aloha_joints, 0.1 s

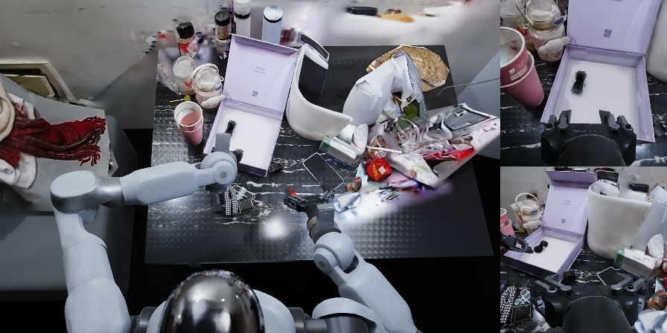R joints -88 40 18 136 59 -34 38, 426 -217 175, 82 12 -56, 14 -99 -2, 102. L joints 0 -62 63 -94 -119 13 -65, 573 11 87, 57 -7 -82, -11 -99 0, 53. Camera 3 -36 1371, 37 -2 -93, 0 -100 2
[0.008, -1.080, 1.102, -1.635, -2.078, 0.234, -1.138, 0.52, -1.542, 0.701, 0.309, 2.378, 1.023, -0.589, 0.659, 1.00]

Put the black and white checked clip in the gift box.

[0.058, -1.077, 1.070, -1.731, -2.086, 0.162, -1.258, 0.53, -1.542, 0.701, 0.309, 2.378, 1.023, -0.589, 0.659, 1.00]
